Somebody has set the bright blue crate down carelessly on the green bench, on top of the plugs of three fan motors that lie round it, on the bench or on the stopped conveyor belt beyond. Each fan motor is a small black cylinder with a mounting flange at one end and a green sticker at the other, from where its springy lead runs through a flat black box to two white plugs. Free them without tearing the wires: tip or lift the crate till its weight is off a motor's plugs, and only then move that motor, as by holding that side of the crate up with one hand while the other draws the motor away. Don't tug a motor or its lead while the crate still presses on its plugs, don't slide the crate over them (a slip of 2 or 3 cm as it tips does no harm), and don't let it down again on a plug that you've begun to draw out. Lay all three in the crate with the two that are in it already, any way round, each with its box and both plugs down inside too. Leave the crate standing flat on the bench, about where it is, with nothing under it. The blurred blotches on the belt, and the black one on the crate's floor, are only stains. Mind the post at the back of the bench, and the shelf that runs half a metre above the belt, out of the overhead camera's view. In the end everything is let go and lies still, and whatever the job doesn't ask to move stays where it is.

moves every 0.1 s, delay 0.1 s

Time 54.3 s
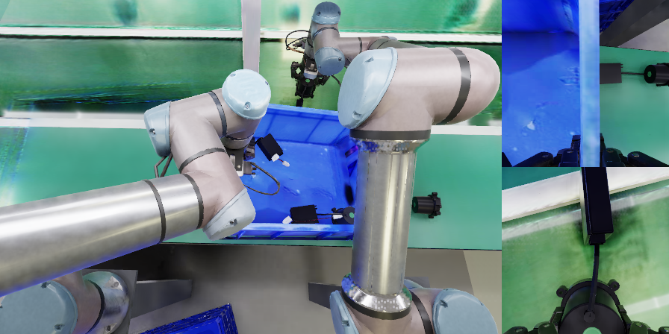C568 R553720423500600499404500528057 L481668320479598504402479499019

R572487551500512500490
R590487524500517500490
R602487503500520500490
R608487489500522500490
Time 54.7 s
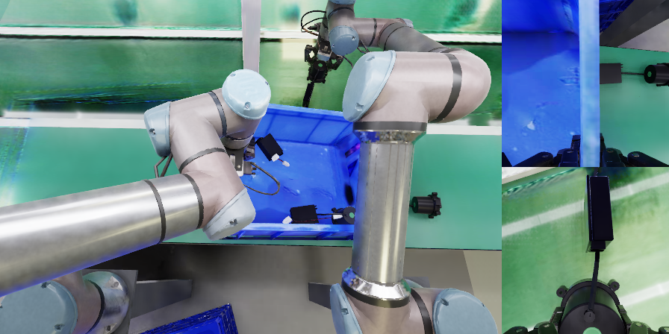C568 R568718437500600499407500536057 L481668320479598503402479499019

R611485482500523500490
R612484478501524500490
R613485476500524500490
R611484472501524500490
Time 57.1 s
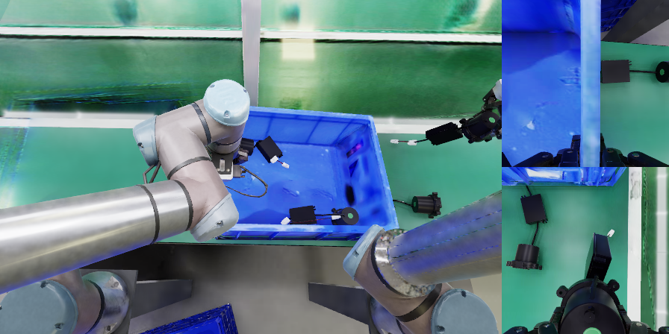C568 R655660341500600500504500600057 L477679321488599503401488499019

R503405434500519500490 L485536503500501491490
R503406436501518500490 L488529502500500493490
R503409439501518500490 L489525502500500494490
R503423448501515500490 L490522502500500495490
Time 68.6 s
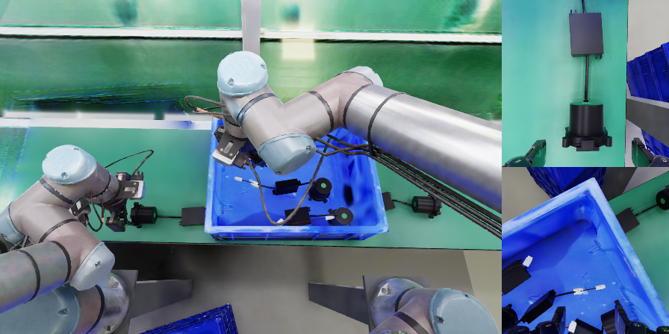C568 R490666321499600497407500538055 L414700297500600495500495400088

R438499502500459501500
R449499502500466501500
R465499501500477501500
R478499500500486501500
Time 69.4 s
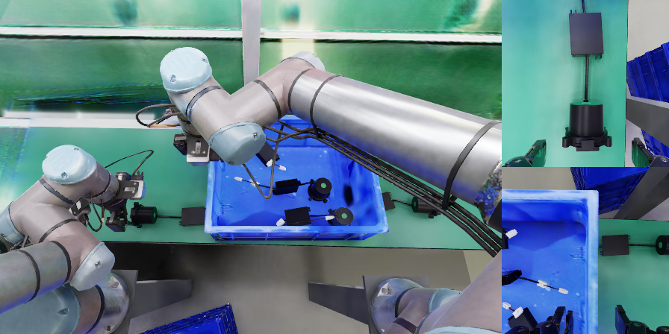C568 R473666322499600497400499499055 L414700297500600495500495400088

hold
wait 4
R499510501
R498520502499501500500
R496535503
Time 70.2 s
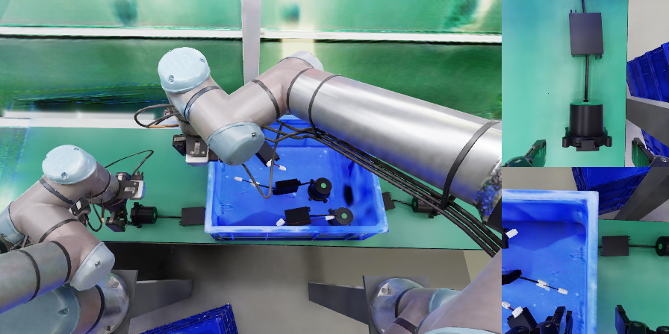C568 R473666322499600497400499499055 L414700297500600495500495400088

R496548502498502499500
R496555501
R497558500
R498556498
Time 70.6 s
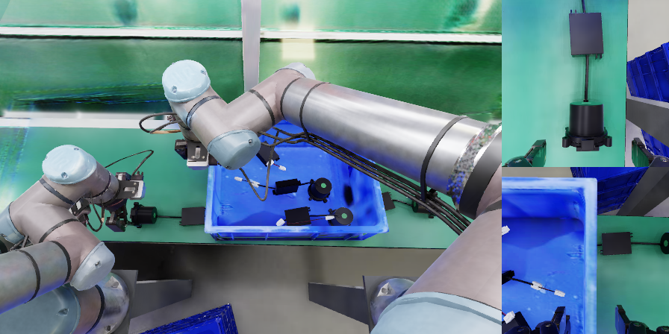C568 R472677323499600496400499500055 L414700297500600495500495400088

R499552498
R500544497
R500537498
R500526498
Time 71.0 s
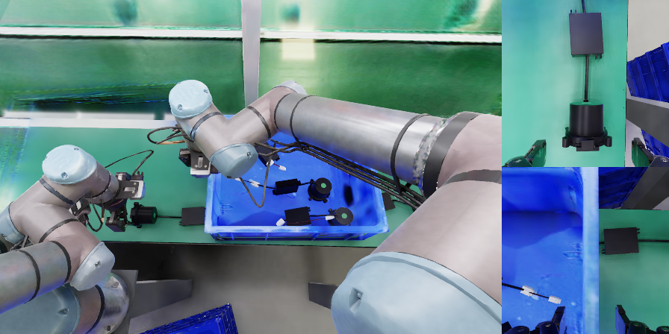C568 R471689323500600495400500500055 L414700297500600495500495400088

R500517498
R501510498
R501505499
R501503499
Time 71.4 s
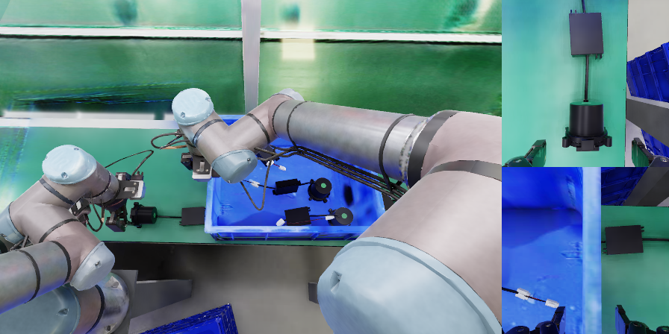C568 R471693322500600495400500500055 L414700297500600495500495400088

hold
hold
hold
hold
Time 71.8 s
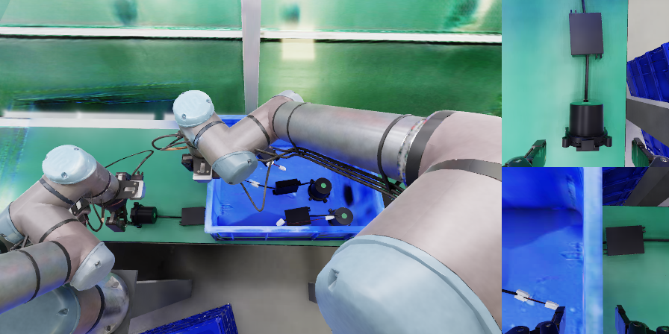C568 R472693322500600495400500500055 L414700297500600495500495400088

hold
hold
hold
R499498501
R499498501
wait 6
R500501500500500500460
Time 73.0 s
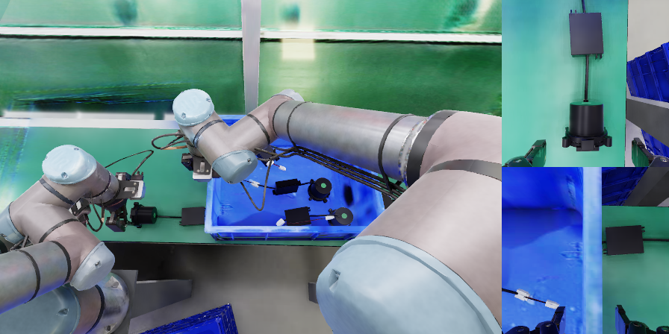C568 R472693322500600495400500500055 L414700297500600495500495400088

R500501500500500500460
R500501500500500500460
hold
R500501499500500500460
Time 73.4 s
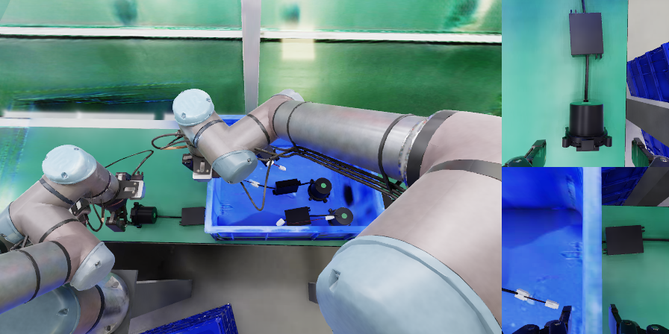C568 R471693322499600495400499500027 L414700297500600495500495400088

R500501499500500500473
R500501499500500500482
R500501499500500500482
R500501499500500500482
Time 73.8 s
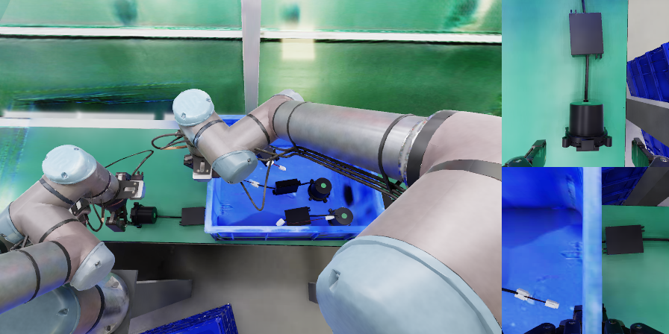C568 R471693322499600496400499500019 L414700297500600495500495400088

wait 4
R502497499 L504511500
R503493499500500502490 L509523500500501500500
R505486499500500503490 L510539499
R507480499500500505490 L510552498
R509475501500500506490 L507557497
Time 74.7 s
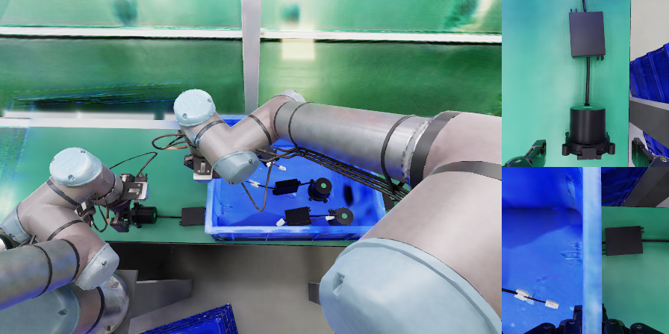C568 R472692322498600495400498500019 L415705297500600496500496400088

R510472501500500507490 L504559496
R510471501500500507490 L501552496
R511470501500500507490 L500544496
R510474501500500506490 L499530497
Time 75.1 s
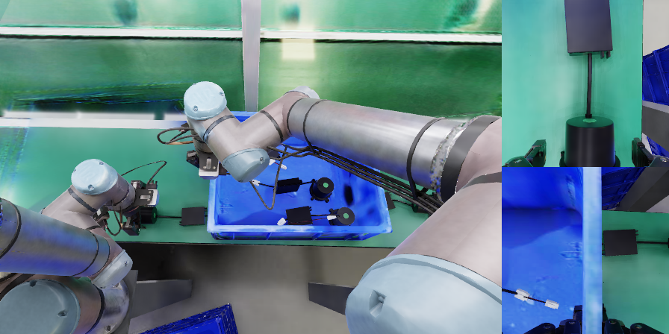C568 R474686322493600495400493500019 L417719297500600496500496400088

R509477500500500506490 L499519497
R507483500500500504490 L499510498
R505489500 L500505498
R503493500 L500502499
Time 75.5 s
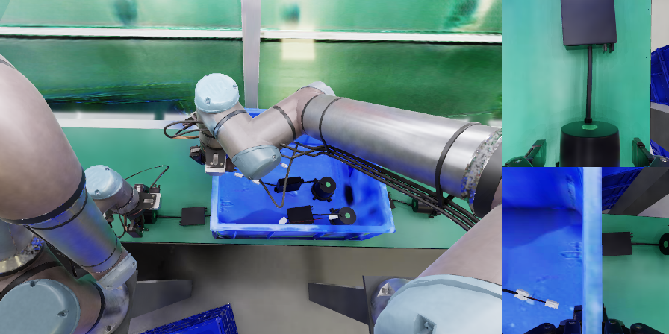C568 R476680322488599495401488500019 L417724296500600496500496400088

R502496500
R501497500
R501498500
R501498500
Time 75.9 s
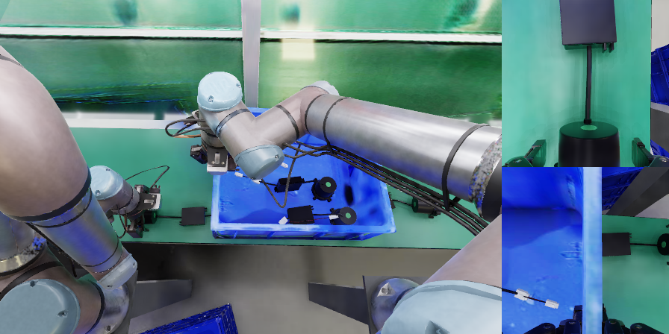C568 R476680322487599495401487500019 L417725296500600496500496400088

hold
hold
hold
hold
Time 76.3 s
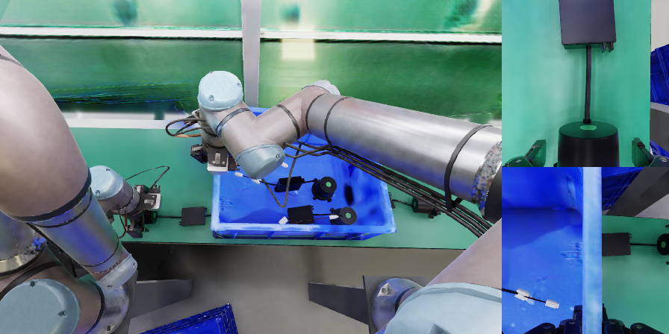C568 R476679322487599495401487500019 L417725296500600495500495400088

hold
L500500500500500500460
L500500500500500500460
L500500500500500500460
hold
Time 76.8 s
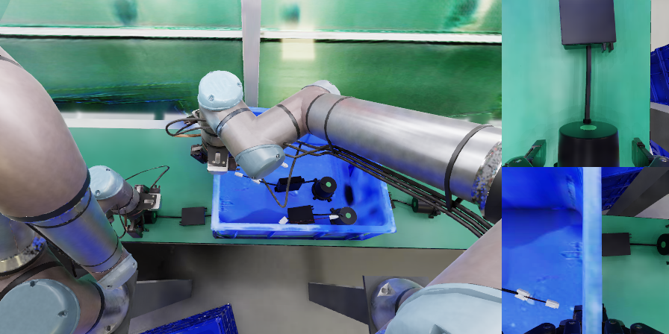C568 R476679322487599495401487500019 L417725296500600495500495400078

L500500500500500500460
L500500500500500500460
L500500500500500500460
L500500500500500500460
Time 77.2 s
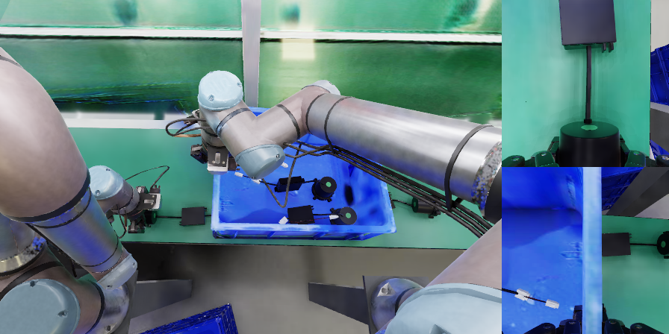C568 R476679322487599495401487500019 L417725296500600495500495400058

L500500500500500500460
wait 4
L494494501
L488487501
L470486503
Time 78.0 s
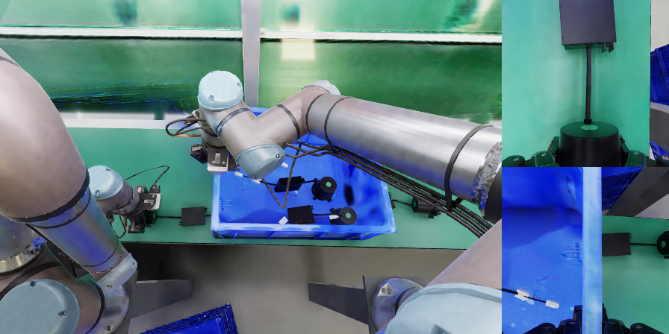C568 R476679322487599495401487500019 L416724296500600495500495400058

L454487504
L433487506
L417487507
L421468510
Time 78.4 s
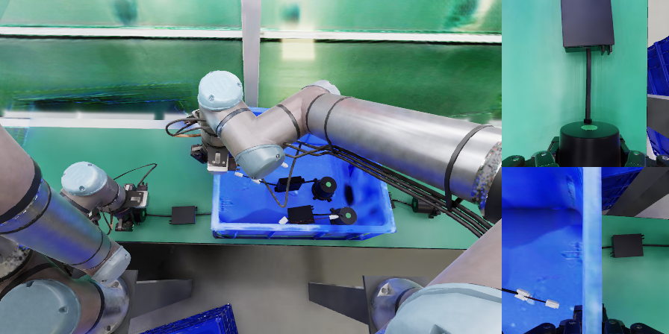C568 R476679322487599495401487500019 L404721297500600495500495400058

L430449513
L455428514
L477411514501500500490
L494401514
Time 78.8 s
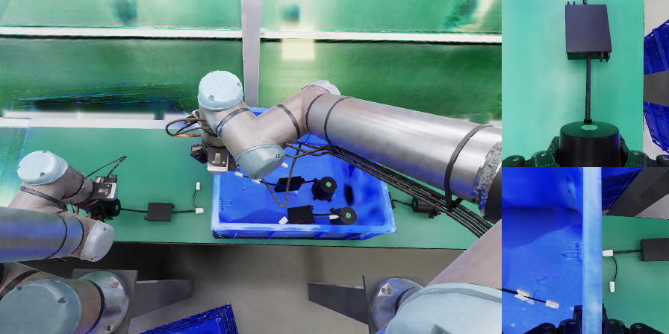C568 R476679322487599495401487500019 L390708301500600495500495400058

L505395513502500500490
L511392512
L514391512
L515390512502500500490
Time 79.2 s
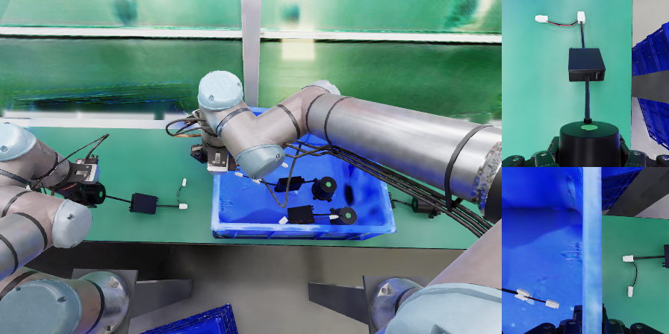C568 R476679322487599495401487500019 L391687304500600496500496400058

L515390512
R497511499501500497490 L515390512
R493521498502500495490 L515390513502500500490
R489532497503500492490 L516391513
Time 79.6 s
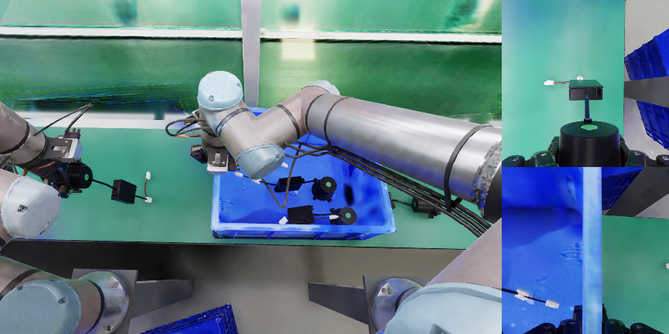C568 R476680322488599496401488500019 L395658308500600497500497400058

R486539498503500490490 L516391513
R487537498503500491490 L515395513502500500490
R488533498503500492490 L515399512
R490527498503500493490 L512415510
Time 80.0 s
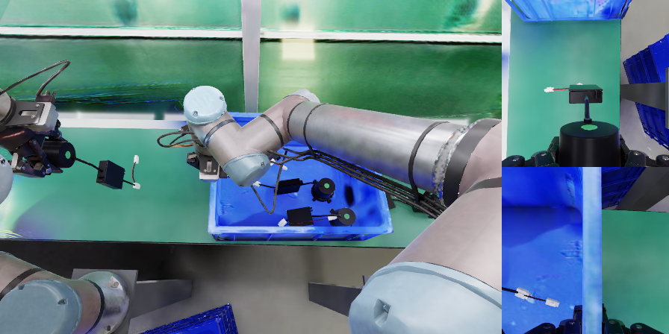C568 R473689321496600498400496500019 L399633311500600499500499400058

R491523498502500494490 L510430509
R494516499502500496490 L507453506
R495510500501500497490 L504470504
R497505500 L503484503
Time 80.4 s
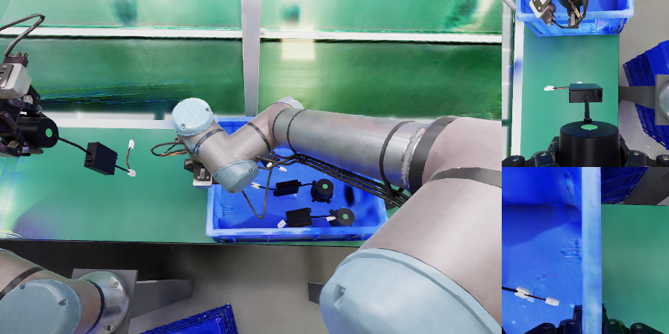C568 R472694320501600499400501500019 L401617313500600499500499400058

R500500500500500500490 L500500500
L500500500
hold
hold
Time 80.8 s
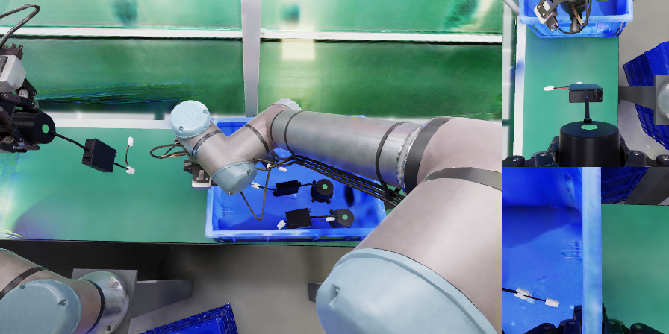C568 R471694320501600499400501500019 L401616313500600499500499400058

hold
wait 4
R500500500500500500536
R500500500500500500536
R500501500500500500536
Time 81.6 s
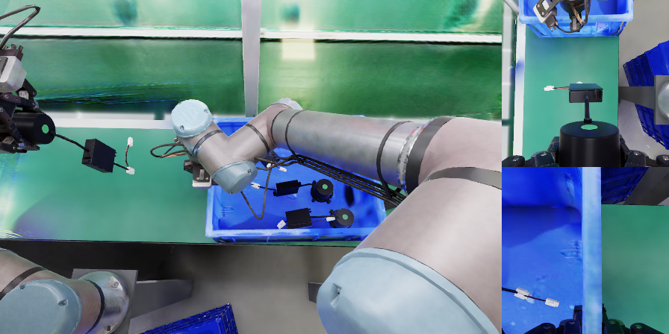C568 R472694320501600499400501500019 L401616313500600499500499400058

R500501500500500500536
R500501500500500500527
R500501500500500500512
hold
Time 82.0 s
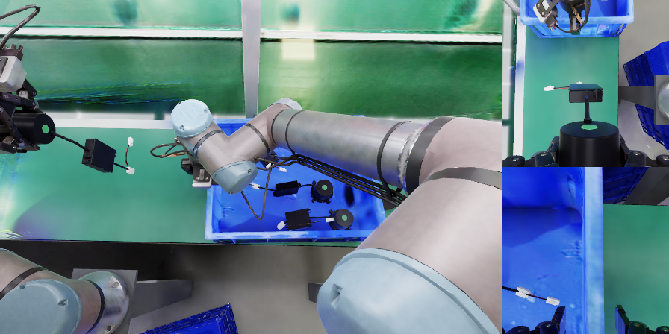C568 R472694320501600499400501500055 L401616313500600500500500400058

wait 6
R500487500 L512500499
R500474500 L524500497
R504449500500501500500 L548500495
R508427501501502500500 L567499492
R529420502501508500500 L585499490
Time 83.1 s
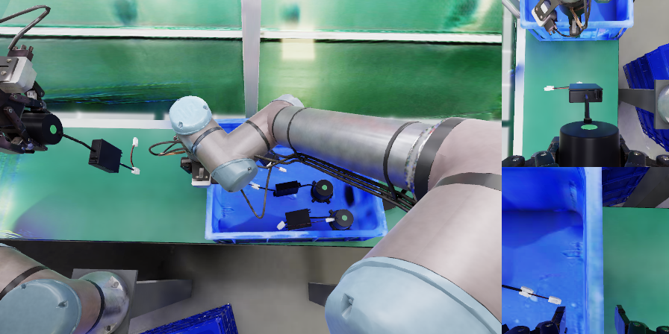C568 R472688320501600499400501500055 L408616312500600500500500400058

R549418502501513500500 L597499488
R573435502500519500500 L605499487
R592454501500523500500 L609499487500499500490
R604471501500527500500 L611500488
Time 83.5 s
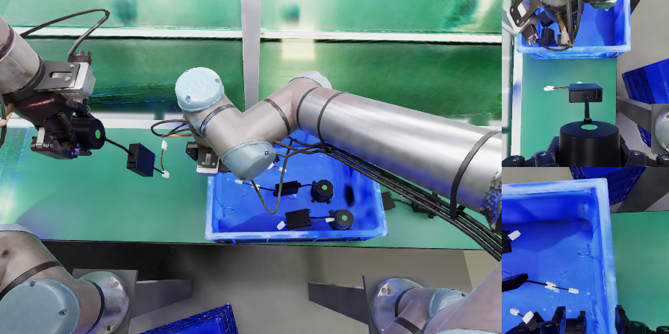C568 R485670321501600499401501512055 L431616310500600499500499400058

R610483501500528500500 L612501488
R613489501500529500500 L612505490
R614493501500530501500 L613508491
R615494501501530501500 L612514493
